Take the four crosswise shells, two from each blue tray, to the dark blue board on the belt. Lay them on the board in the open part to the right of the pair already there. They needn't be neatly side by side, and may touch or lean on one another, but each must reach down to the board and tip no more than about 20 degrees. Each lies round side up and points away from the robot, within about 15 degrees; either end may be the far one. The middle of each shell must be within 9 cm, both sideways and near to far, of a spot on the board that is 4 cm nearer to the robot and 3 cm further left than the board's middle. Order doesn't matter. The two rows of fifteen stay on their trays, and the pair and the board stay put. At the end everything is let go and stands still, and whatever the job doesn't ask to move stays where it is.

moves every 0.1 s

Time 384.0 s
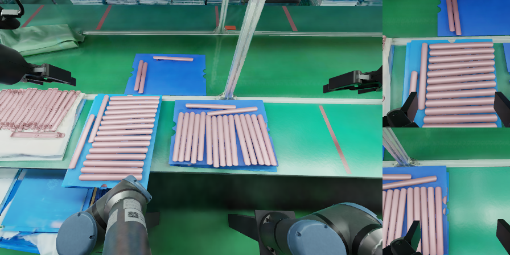C563 R605586321501589545600501496087 L412584329503588548600500494088

R491506505500504499460
R482512510500509499460
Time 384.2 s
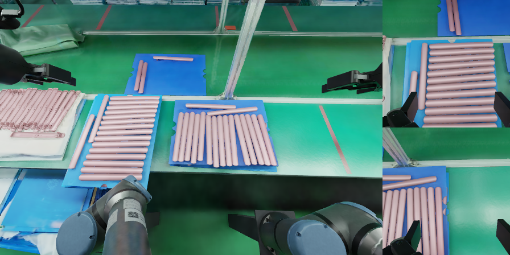C563 R603587322502589545600501494079 L412584329503588548600500494088

R464524521499517499460
R453531528499523500469
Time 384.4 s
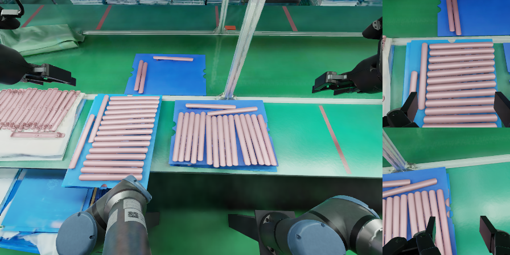C563 R597592326508589544598500482050 L412584329503588548600500494088

R441538534499527500486
R440539534500528500493
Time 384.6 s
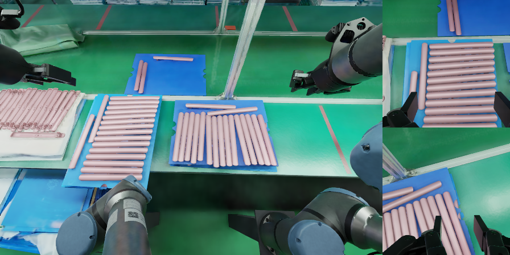C563 R586599332515589542594500465040 L412584329503588548600500494088

R439540535499528500500
R439539535500529500500
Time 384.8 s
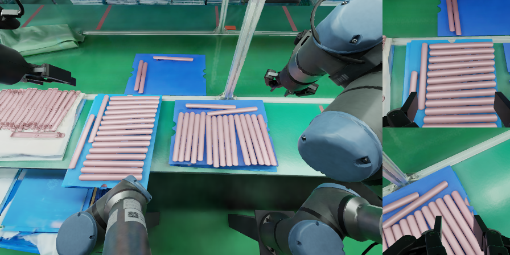C563 R578604337521590539588500453040 L412584329503588548600500494088

R439538535500529500500
R438539535500529500500
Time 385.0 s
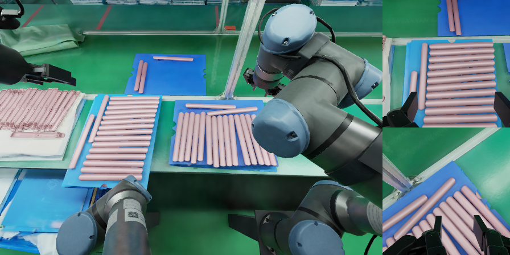C563 R564613345530590533575500434040 L412584329503588548600500494088

R438538536499529501500
R438539535500529501500
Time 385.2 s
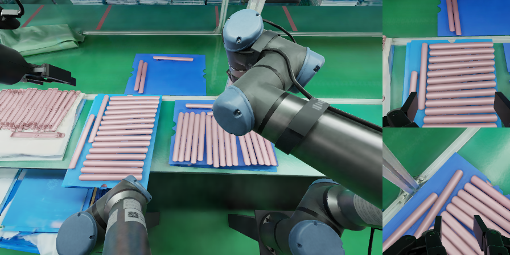C563 R553621351535590527562500421040 L412584329503588548600500494088

R438539535500529501500
R438540535500528500500
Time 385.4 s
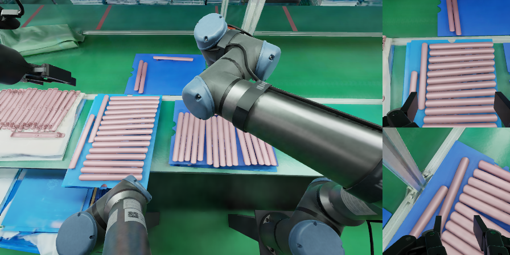C563 R544626356538590522550500413040 L412584329503588548600500494088

R438540535499528501500
R438540534500529501500
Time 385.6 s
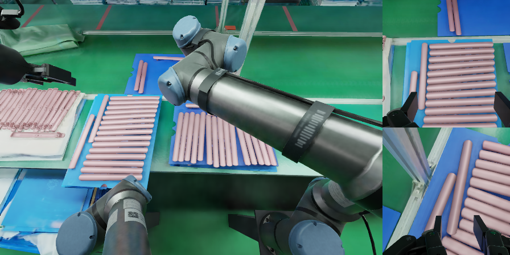C563 R533633362541590514534500406040 L412584329503588548600500494088

R440538533500528501500
R442536532500527500500
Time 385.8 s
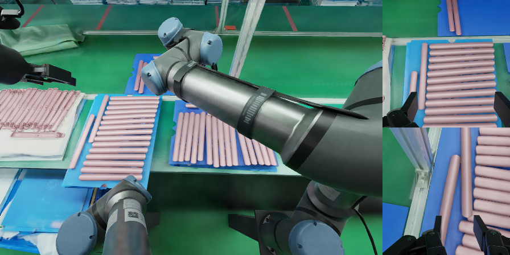C563 R519642370542590505512500401040 L412584329503588548600500494088

R456528525500520500500
R468521518500515500500
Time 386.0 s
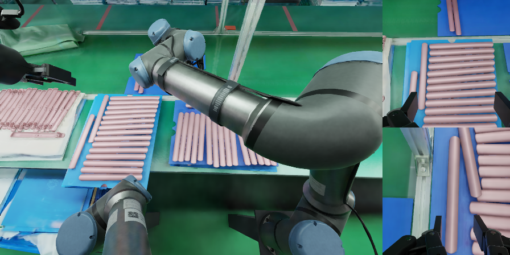C563 R512646374543590500501500400040 L412584329503588548600500494088

R486510508500507500500
R494504504
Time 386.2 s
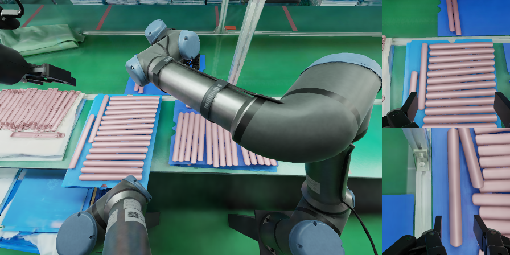C563 R509649376543590497495500400040 L412584329503588548600500494088

hold
hold
R507506500
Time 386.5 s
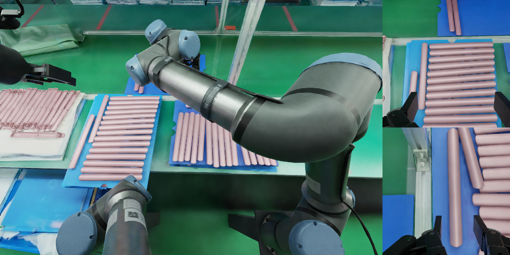C563 R509649376543590497495500400040 L412584329503588548600500494088

R514512499
R528524498
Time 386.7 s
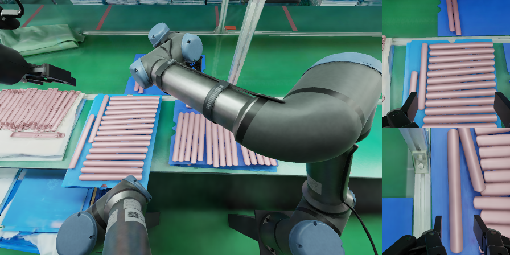C563 R512652376543590497495500400040 L412584329503588548600500494088

R537530497
R541538497
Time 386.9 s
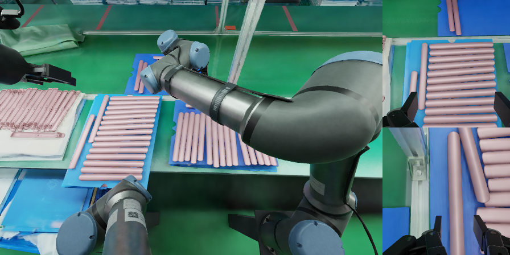C563 R519658375543590497495500400040 L412584329503588548600500494088

R539538497
R526537498
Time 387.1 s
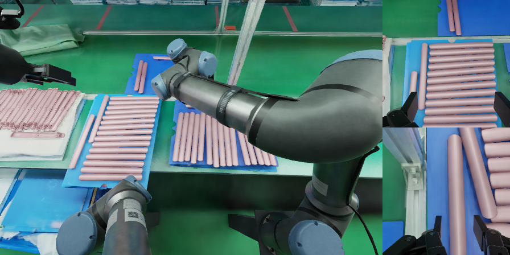C563 R526666374543590497495500400040 L412584329503588548600500494088

R516534499
R504526500
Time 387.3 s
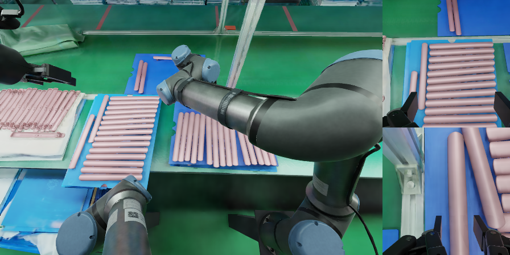C563 R528671374543590498495500400040 L412584329503588548600500494088

R503520499
R500513500
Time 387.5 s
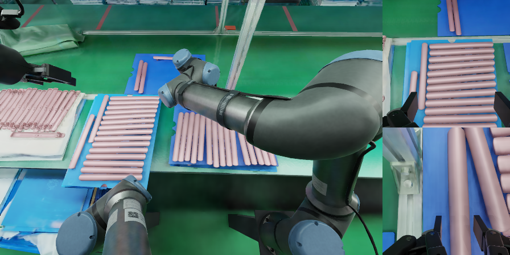C563 R528674374543590498495500400040 L412584329503588548600500494088

R500512500
R500510500
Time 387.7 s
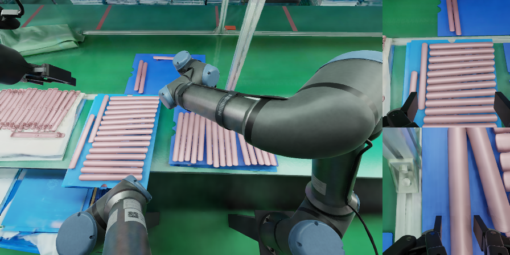C563 R528676374543590498495500400040 L412584329503588548600500494088

R500508499
R500505499500500500460
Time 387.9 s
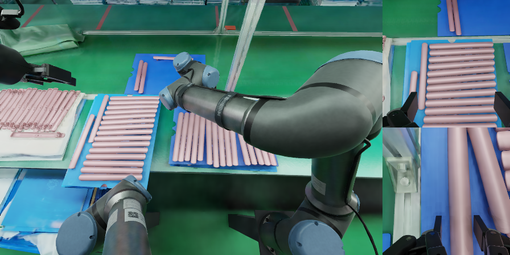C563 R528677374543590498495500400040 L412584329503588548600500494088

R500503500500500500460
R500501500500500500460
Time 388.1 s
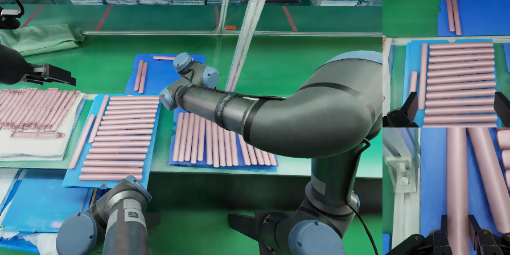C563 R528678374543590498495500400026 L412584329503588548600500494088

R500501500500500500473
R500501500500500500474
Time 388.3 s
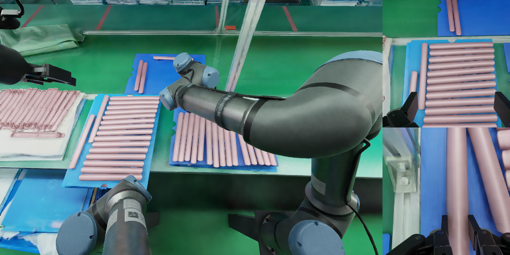C563 R528678374543590498495500400025 L412584329503588548600500494088

R500501500500500500475
R500490500
R500478500
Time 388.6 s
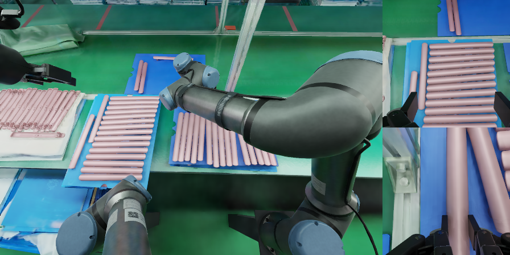C563 R529678374543590497495500400025 L412584329503588548600500494088

R497459498500498500490
R494449496500497501490
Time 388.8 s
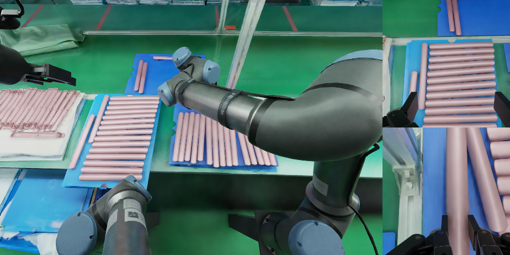C563 R528669374543590498496499400025 L412584329503588548600500494088

R480455483500489501490
R468467471500483501490
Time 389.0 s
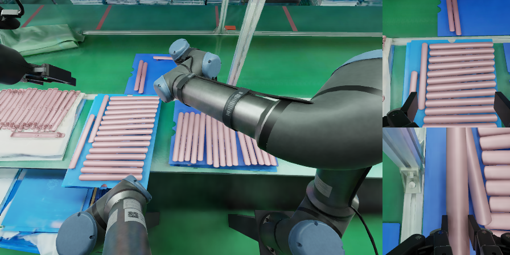C563 R527662372542591499499499400025 L412584329503588548600500494088

R458484467500476500490
R457492474501475500490
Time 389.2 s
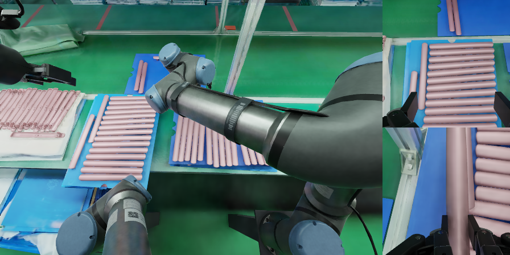C563 R517659365542591507518499402025 L412584329503588548600500494088

R456499500500470501490 L496506498499500500460
R455499521500466501490 L491511497498500500460
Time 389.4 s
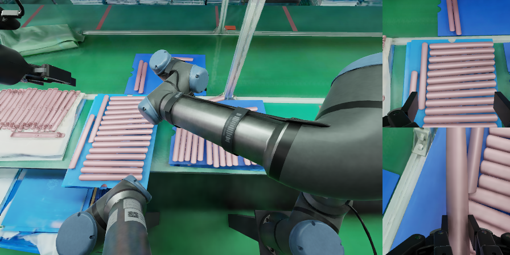C563 R509658365539591515536500407025 L412585329503588548600500494079

R457499548500464501490 L482523493496501500460
R459499559500464500490 L476530491495501501474
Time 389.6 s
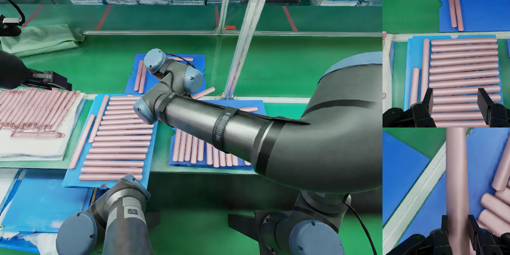C563 R503658370536591521552500415025 L410588328503589546600500493055

R465499570500466500490 L469541487494501501490
R468500572500467500490 L465545487493501501500
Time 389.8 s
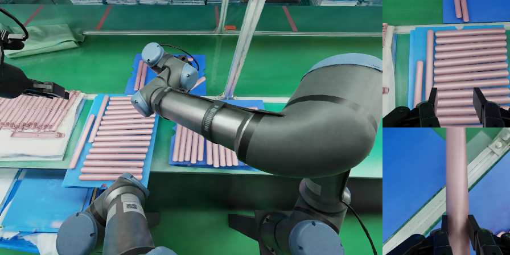C563 R495658386528591530573500432025 L403597326503591542600500492045

R470500573500469501490 L463547486492501500500
R470500573499469500490 L463547486492501500500
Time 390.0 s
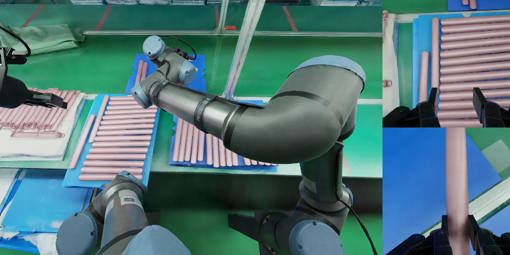C563 R491658396523591534583500444025 L398603324503592538600500492044

R470500573499470500490 L463547485492501500500
R470501573500469500490 L463547485493501501500
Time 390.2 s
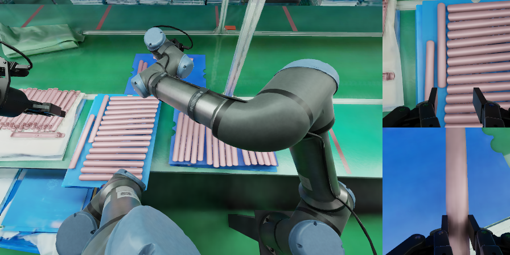C563 R484658413515591538594499465025 L389614320503594533600500491044

R473511567500472501490 L463547486493501501500
R476521560500474500490 L464547486493501501500
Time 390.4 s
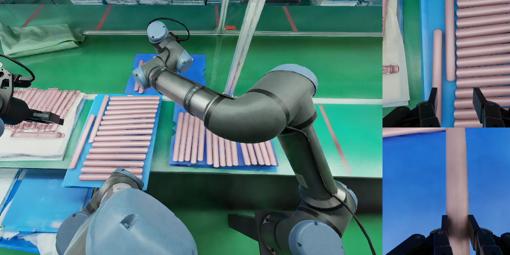C563 R479660425507591540598500483025 L383622318503596529600500490044

R484536541500483500490 L467543487493501500500
R489543526500489500490 L471538488493501500500
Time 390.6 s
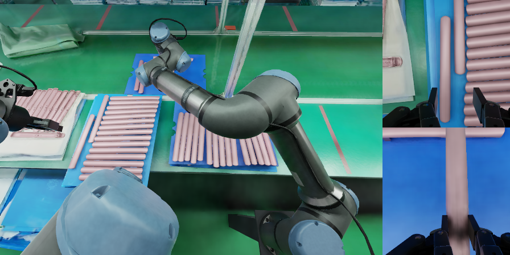C563 R476667433503591540600500493025 L377630316503597524599500490044

R496541510500496500490 L479527492495501500500
R498532505 L485519494497501501500
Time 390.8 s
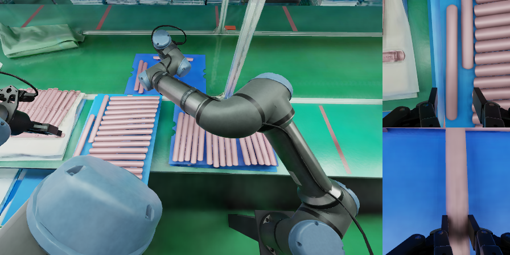C563 R475673434502592540600500496025 L373634314503598521599500489044

R500517501 L493509497
R500509500 L497504498
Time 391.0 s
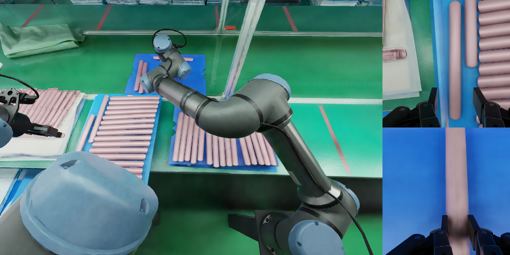C563 R475677435502591540600500496025 L372636314502598521599500489044

hold
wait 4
R500503500 L501509502
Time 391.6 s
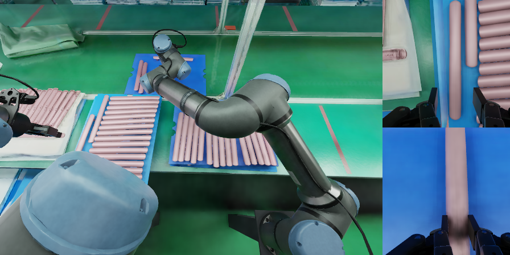C563 R475678435502591540600500496025 L372637314502598521599500489044

R500507500 L502518503
R500509500 L504535506
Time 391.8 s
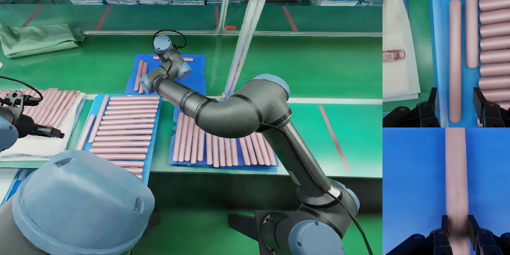C563 R475679435502591540600500496025 L372640314502598521599500489044

R500509499 L505545508
R500508499 L506553509
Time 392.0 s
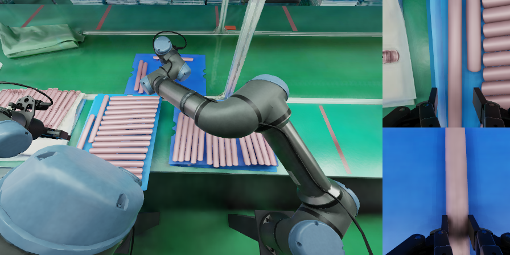C563 R475680435502591540600500496025 L373649316502598521599500489044

R500508499 L505552508
R500507500 L504546505
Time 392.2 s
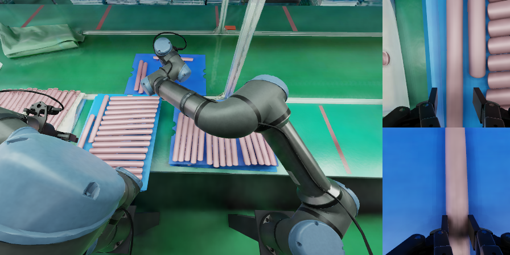C563 R475681435502591540600500496025 L374659317502598521599500489044

R500506500 L502539503
R500504500 L501526501
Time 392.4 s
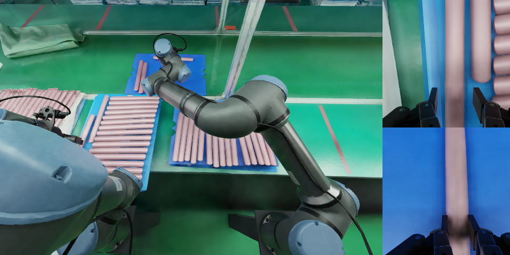C563 R475682435502592540600500496025 L374664317502598521599500489044

R500502500 L501518501
R500502500499500500514 L501512501
